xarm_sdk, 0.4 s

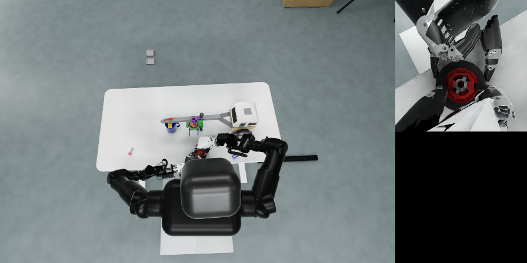R 287 -4 44, -43 24 -87, 48 88 0, 38, tips -17 115 200, -17 169 214, -29 117 165, -49 121 160, -70 124 156. L 274 3 32, 75 -44 -50, -51 -86 0, 77, tips 17 83 205, 18 186 205, 30 114 158, 51 119 153, 72 125 149. Camera 2 26 1207, 35 -1 -94, 0 -100 1
right.set_servo_cartesian([287.3, -3.9, 44.3, 180.0, -29.6, 151.6])
right.set_gripper_position(335)
right.move_thumb(-17.0, 114.9, 200.1)
right.move_index(-17.1, 169.2, 214.2)
right.move_middle(-28.7, 117.2, 164.8)
right.move_ring(-49.4, 121.1, 159.9)
right.move_little(-69.8, 124.1, 155.5)
left.set_servo_cartesian([274.3, 3.3, 31.6, -179.9, -60.1, -30.6])
left.set_gripper_position(645)
left.move_thumb(16.6, 82.9, 204.6)
left.move_index(17.7, 186.4, 204.7)
left.move_middle(30.2, 114.3, 157.6)
left.move_ring(51.0, 119.3, 153.0)
left.move_little(71.7, 124.6, 148.8)

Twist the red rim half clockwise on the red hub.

right.set_servo_cartesian([286.9, -4.2, 43.9, 179.8, -30.0, 135.7])
right.set_gripper_position(0)
left.set_servo_cartesian([274.4, 3.3, 31.7, -179.9, -60.1, -30.6])
left.set_gripper_position(279)
left.move_thumb(16.5, 82.6, 204.6)
left.move_index(17.7, 186.5, 204.7)
left.move_middle(30.1, 114.3, 157.4)
